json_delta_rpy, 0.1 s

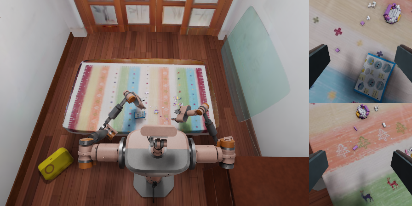R 399 -163 130, 28 51 -81, 91 -40 6, 78. L 512 118 102, 14 -39 -91, -89 -46 5, 78. Camera -184 26 1425, 48 -1 -88, 1 -100 2

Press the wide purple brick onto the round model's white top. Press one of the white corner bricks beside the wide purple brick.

{"right": {"position": {"x": 1.5, "y": 11.8, "z": 1.6}, "rotation": {"roll": -0.6, "pitch": 1.2, "yaw": 2.7}}, "left": {"position": {"x": 2.7, "y": -17.2, "z": -1.6}, "rotation": {"roll": -0.9, "pitch": -1.2, "yaw": -3.5}}}
